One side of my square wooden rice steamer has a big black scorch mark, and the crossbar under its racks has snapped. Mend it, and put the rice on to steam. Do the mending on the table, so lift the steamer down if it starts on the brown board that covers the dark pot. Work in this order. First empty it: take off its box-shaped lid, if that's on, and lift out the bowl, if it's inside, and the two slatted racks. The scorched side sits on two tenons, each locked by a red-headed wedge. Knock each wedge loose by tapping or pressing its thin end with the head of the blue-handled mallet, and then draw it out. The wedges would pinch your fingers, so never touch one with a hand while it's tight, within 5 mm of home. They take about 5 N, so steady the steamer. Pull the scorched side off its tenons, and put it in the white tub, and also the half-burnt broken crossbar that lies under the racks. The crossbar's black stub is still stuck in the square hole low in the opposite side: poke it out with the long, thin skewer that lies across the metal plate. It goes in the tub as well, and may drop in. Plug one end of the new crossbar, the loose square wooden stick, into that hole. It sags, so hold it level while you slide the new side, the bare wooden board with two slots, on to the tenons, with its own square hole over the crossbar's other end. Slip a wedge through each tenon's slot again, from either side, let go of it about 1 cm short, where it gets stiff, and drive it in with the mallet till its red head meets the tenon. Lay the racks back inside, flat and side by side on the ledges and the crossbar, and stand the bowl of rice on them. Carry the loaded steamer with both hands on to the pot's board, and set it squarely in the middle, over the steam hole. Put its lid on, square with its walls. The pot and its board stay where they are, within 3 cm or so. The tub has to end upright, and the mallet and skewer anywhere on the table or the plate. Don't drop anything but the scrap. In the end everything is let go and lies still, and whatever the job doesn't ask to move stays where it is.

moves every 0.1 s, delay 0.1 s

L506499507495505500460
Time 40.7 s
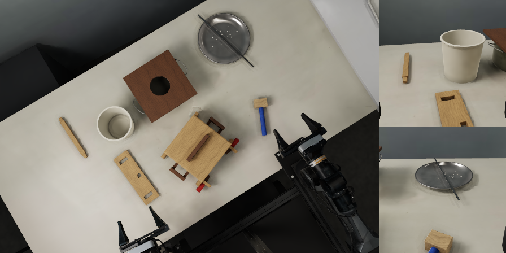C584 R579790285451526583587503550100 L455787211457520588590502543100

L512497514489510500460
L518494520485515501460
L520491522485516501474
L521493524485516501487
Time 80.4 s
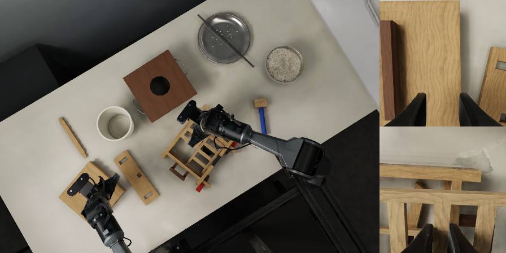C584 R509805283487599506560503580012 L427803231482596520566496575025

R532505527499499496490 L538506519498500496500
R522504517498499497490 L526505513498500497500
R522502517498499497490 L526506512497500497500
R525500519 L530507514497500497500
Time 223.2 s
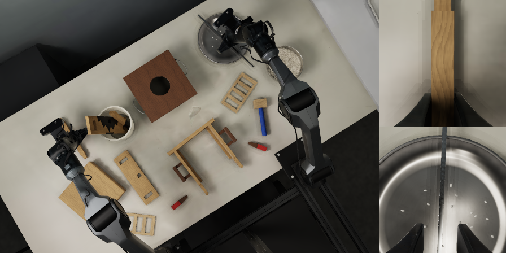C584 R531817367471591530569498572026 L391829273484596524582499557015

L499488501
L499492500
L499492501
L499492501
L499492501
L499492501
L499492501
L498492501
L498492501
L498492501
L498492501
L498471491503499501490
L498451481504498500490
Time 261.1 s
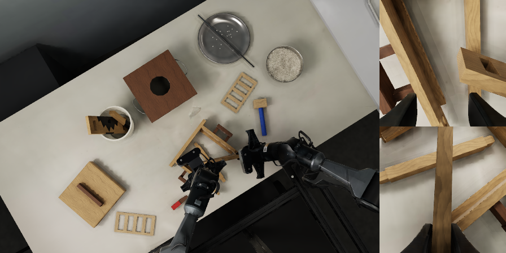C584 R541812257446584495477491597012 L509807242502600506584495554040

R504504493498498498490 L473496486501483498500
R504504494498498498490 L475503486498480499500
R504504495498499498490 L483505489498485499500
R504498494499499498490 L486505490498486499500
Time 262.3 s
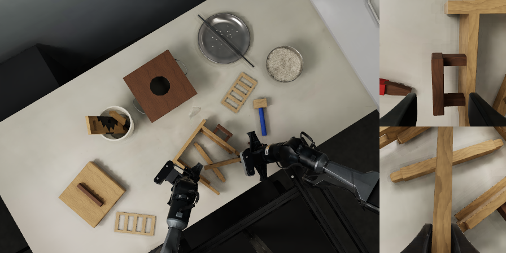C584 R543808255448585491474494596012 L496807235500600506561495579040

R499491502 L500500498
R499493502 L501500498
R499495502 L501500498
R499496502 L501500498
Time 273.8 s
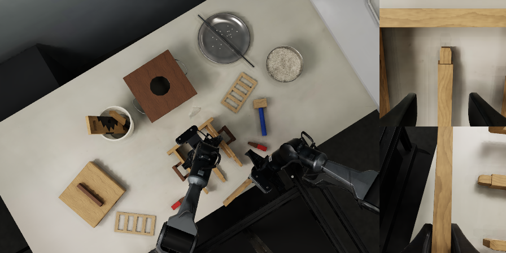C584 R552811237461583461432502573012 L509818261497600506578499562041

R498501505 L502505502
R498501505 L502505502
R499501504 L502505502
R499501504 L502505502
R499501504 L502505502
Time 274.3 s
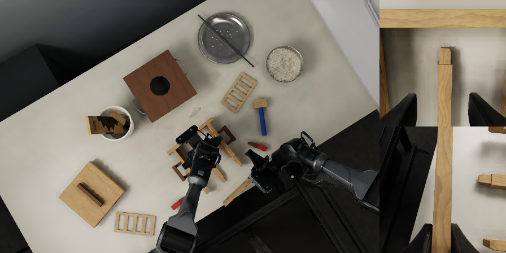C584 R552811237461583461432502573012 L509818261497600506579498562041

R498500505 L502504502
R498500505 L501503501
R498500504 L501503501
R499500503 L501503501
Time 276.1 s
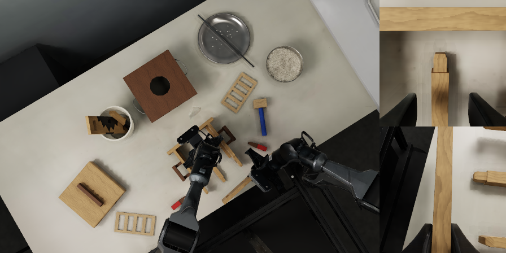C584 R552812239460584463433500574012 L510825262497600507579498562041

R500502499 L500514497
R500504499 L499512497
R500505499 L499511497
R501506499 L499512497
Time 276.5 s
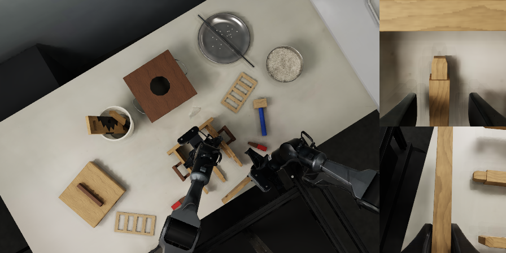C584 R552813239460584463433500574012 L510829262497600508579498562041

R501506499 L499511497
R501507499 L499510497
R500508499 L499508497499500501489
R500508499 L499506497499500501489
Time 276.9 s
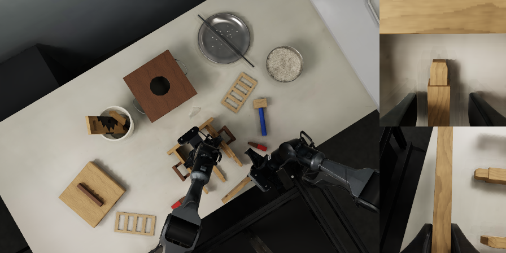C584 R552815239460584463433501574012 L510832262497600508579498562038

R500505499 L499505497498500501473
R500503499 L499504496498500501478
R501502498 L499503497499500501490
R501501498 L499503497499500500494
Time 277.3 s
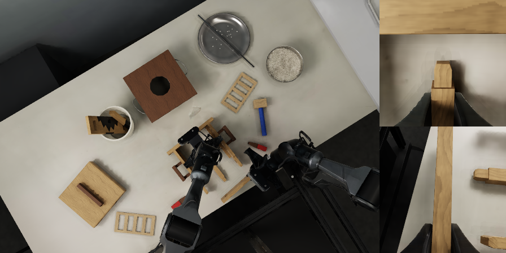C584 R552816239459584463433500574012 L510832262497600508579498562015

R501501498 L499503497499500500494
R501501498 L499503497499500500494
R501501498 L499503497
R501501498 L499503497
R501501498 L499503497
L499503497
L499503497
L499503497
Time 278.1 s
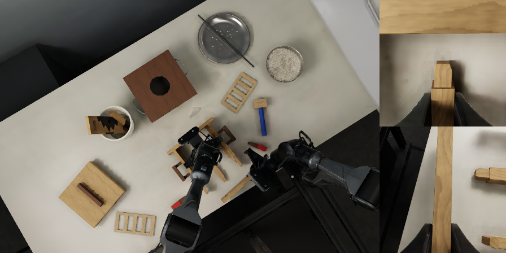C584 R552817239460584463433501574012 L510832262497600508579498562015

L499503497
L499503497
L499503497
L499503498
L499502498
L499502498
L499502498
L499502498
L496499502
L490492509500500500490
L488488512
L491489512
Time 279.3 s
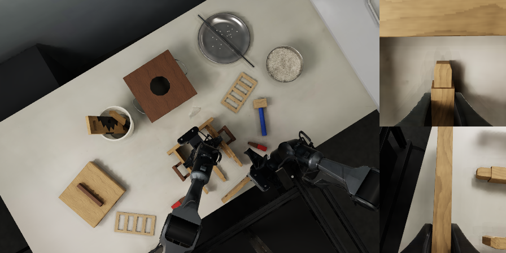C584 R552817239460584463433501574012 L509832262497600508579498561015

L496489510
L500489508
L502489508503500499490
L502489508503500499490
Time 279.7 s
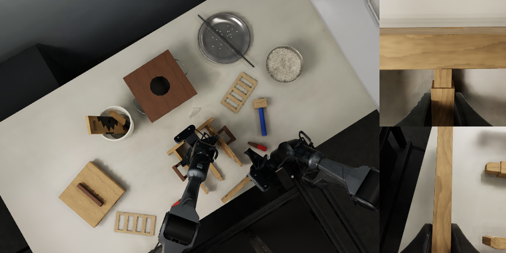C584 R552817239460584463433501574012 L507832263496600506579499561015

L502489508503500499490
L502489509503500499490
L502489508503500499490
L502489508503500499490
L502489508503500499490
L502489508503500499490
L502489509503500499490
L502490508
L501492505
L501494503
L501494503
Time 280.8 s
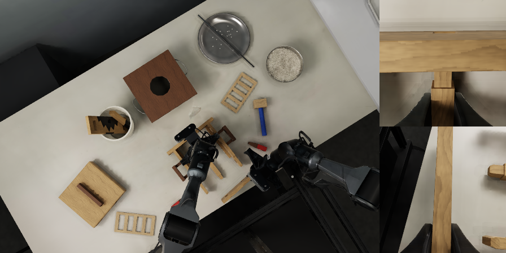C584 R552817239460584463433501574012 L507831264496600507579498561015

L500494503
L500494503
L501494503
L501494503
L501494503
L500494503
L500494503
L501495503
R492501499500501501490 L501494503
R476505497499503502490 L501494503
R462511496500506502490 L501495503
R461511499501507503490 L501495503
R473505503502506503490 L501495503
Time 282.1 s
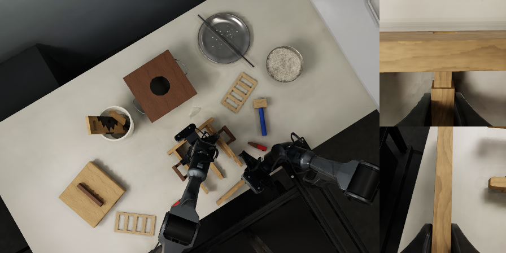C584 R546820236460583462435503576012 L507831264496600507579498561015

R485500504502503502490 L501495503
R492497504 L500495503
R494497503 L500496502
R495497503 L500496501
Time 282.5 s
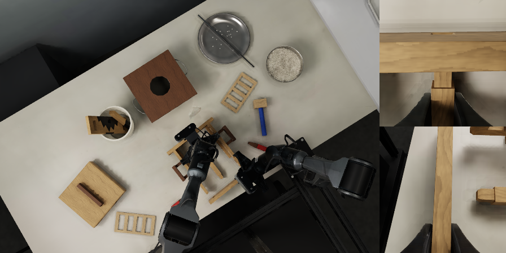C584 R542821236458583464437502578012 L507831265496600508579498561015

R495497503 L501497501
R495498504 L501497501
R495498504 L500498501
R495497504 L500498501
R495497504 L500498501
R495497504 L500498501
R495497504 L500498501
R495497503 L500498501
R495497503
R495497504
R495497504
R495497504
R495497504
R490499504 L498501501
R486502505503501501490 L496502503500499500490
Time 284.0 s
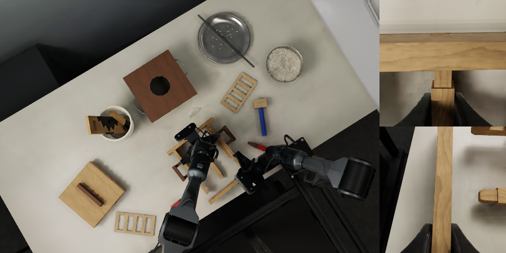C584 R542821236458583464437502578012 L507830265497600509579497561015

R484504507503501500490 L494502505
R485505508504501500490 L494502507
R490504508504501500514 L493503508
R494503508503501500500 L493504507
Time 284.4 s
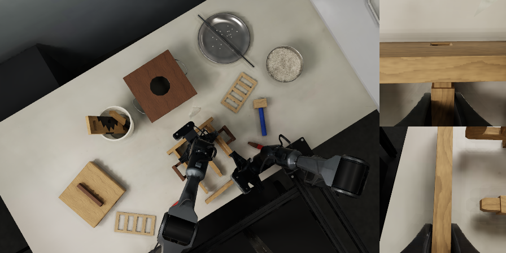C584 R539823236459584464437502578013 L506829267497600509579497561015

R496501506 L494504506
R496500504503500499491 L493505506
R495501505504500498490 L492505507
R496501505504500498495 L493505507
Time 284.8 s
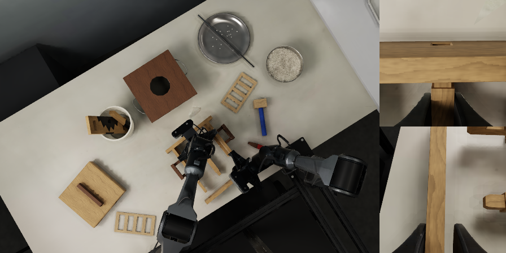C584 R538824237460585466438502578018 L505829268497600508579497561015

R496502505505500497500 L494505505
R496502505505500497500 L496505503
R496501506504501498500 L497505502
R496500506503501499500 L497506501
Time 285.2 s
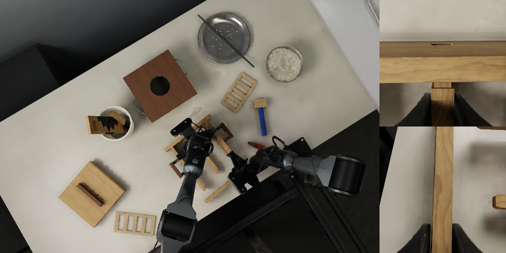C584 R538825237463587468437502578015 L504829269497600508579497561015

R495499506503501501492 L497506501
R495498506503500501492 L497505501
R495498505 L497505501
R495498505 L497506501
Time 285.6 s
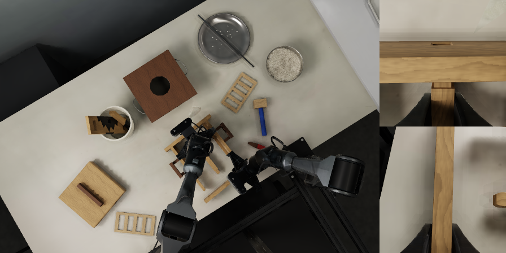C584 R538825237464588469437502578012 L504829269497600508579497561015

R495498505 L497506501
R495499505 L497505502
R495498505 L497505501
R495498505 L497506501
R496499505 L497505501
R495499505 L497505501
R495498506 L497506501
R496499506 L497506502
R496499505 L497505501
R496498505 L497505501
R496499505 L497506501
R496499505 L497506501
R495498505 L497505502
R496499505 L497505502
R496499505 L499506499
R495499505 L501506497
R496499505 L503506495
R496499505 L503507495
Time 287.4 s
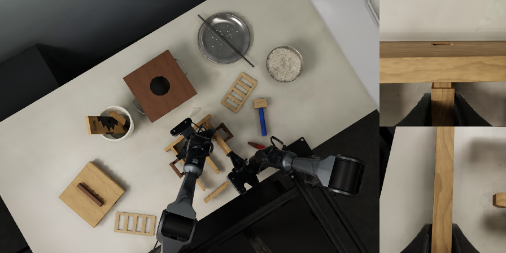C584 R538825237464588469437502578012 L504829269497600508579497561015

R496499505 L502506496
R496499505 L502504498
R496499505 L502504498
R495499506 L502504498
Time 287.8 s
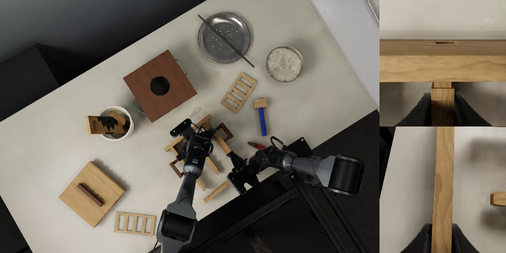C584 R538825237464588469437502578012 L504829268497600508579498562015

R496499506 L502504498
R496499505 L502504498
R496499505 L502504498
R496499505 L502503498
R496499505 L501502499
R496499505
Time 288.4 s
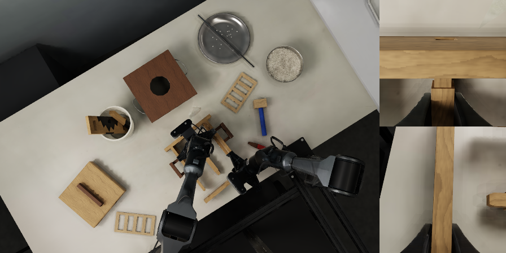C584 R538825237464588469437502578012 L504830268497600508578498562015

R496499505
R496499505
R497499503
R498499502
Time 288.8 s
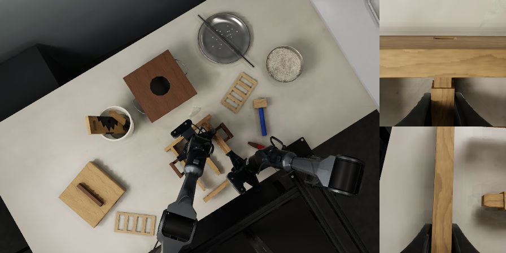C584 R538825238464588470437500578012 L504830268497600508578498562015

hold
hold
hold
hold
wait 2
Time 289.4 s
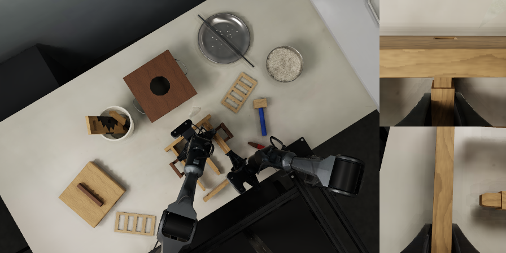C584 R537825238464588471437500578012 L504830268497600508579498562015

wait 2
L498502501
L497504501
L495504504
L493503506
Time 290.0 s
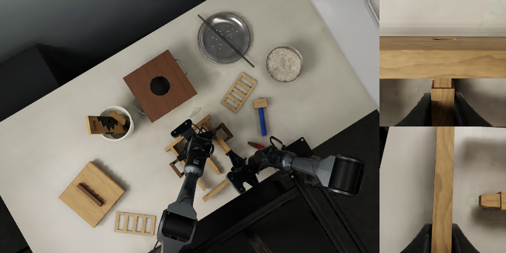C584 R537825238464588471437500578012 L504830268497600508579497562015

L492503508
L491501510
L492500509
L492499508
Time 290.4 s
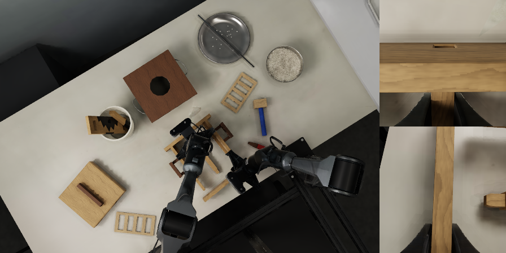C584 R537825238464588471437500578012 L503831269497600508579498561015

L491499510
L492499510
L493499507
L495500505
